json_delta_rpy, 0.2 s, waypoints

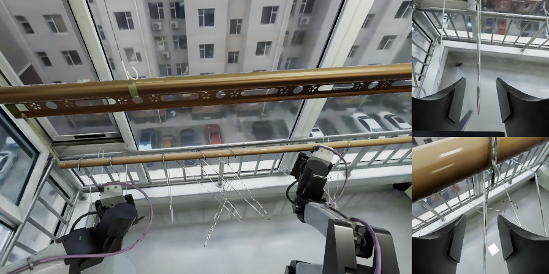R 359 -446 150, 85 -49 -21, -50 -86 -1, 53. L 241 215 127, 90 17 -39, 18 -98 -1, 53. Camera -112 -49 810, 70 -3 -71, -4 -100 -1

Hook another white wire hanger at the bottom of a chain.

{"right": {"position": {"x": -2.1, "y": -0.2, "z": -0.5}, "rotation": {"roll": -0.4, "pitch": 0.6, "yaw": 0.0}, "grip": 0.62}, "left": {"position": {"x": 0.0, "y": 0.7, "z": -0.5}, "rotation": {"roll": -0.2, "pitch": -0.2, "yaw": -0.6}}}
